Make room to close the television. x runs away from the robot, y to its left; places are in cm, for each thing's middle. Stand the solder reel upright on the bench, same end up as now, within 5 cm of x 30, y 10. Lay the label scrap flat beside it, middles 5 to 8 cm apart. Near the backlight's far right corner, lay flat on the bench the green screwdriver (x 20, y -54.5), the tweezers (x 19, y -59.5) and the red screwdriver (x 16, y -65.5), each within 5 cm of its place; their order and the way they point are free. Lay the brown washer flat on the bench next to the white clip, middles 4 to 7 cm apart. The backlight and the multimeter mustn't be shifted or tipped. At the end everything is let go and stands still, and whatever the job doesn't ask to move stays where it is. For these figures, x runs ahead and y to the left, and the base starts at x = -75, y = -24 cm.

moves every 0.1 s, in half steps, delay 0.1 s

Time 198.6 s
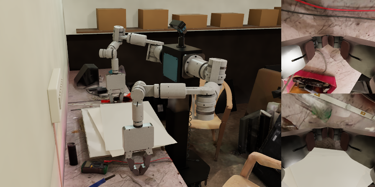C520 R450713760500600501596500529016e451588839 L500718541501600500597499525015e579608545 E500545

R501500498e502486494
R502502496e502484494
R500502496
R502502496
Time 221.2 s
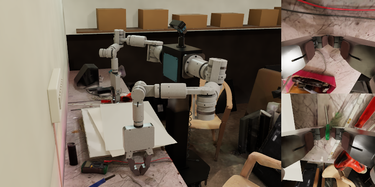C520 R449715768499600500466500594035e452596849 L500718540501600500597499525015e580608545 E500545

R502506501501500498506
R502506501
R500506500500500500507
R500504500
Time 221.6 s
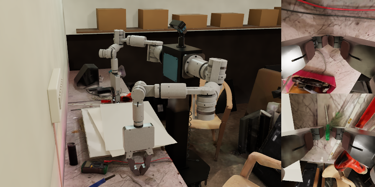C520 R449716768500600500466500594038e452597849 L500718540501600500597499525015e580608545 E500545

R500504500
R500506500500500500506e500490496
R500506500e500488496
R498504504
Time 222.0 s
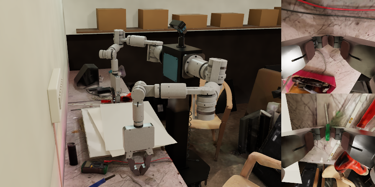C520 R449717768500600500465500594033e452596849 L500718540501600500597499525015e580608545 E500545

R499504502
R500504500
hold
hold
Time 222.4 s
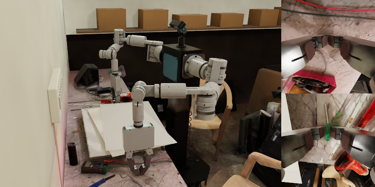C520 R449717768500600500466500594038e452596849 L500718541501600500597499525015e580608545 E500545

hold
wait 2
R502502501500500500492
R500502500500500500492
R501500498500500500494
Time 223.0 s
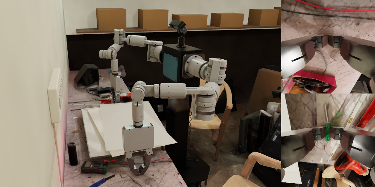C520 R449717768500600500466500594025e452596849 L500718541501600500597499525015e579608545 E500545

hold
hold
hold
hold
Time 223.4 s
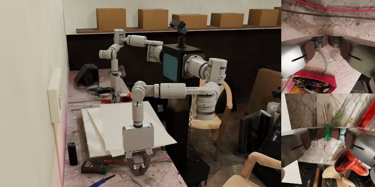C520 R449717768500600500466500594019e452596849 L500718541501600500597499525015e579608545 E500545

hold
hold
hold
hold
R501500503
R500502500
hold
R502502501
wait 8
R500496500
R499490502
R499480502
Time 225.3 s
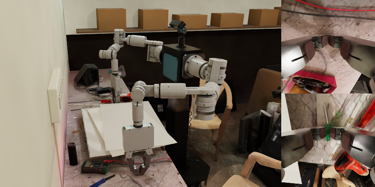C520 R449717768500600500466500594020e452595849 L500718541501600500597499525015e579608545 E500545

R498474499
R498482499e502480496
R501480498e503478497
R499476502
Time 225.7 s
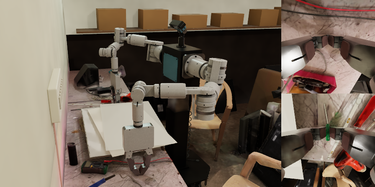C520 R449713768500600500466500594020e453593849 L500718541501600500597499525015e580608545 E500545

R500472500
R498470499
R498480499
R498482499
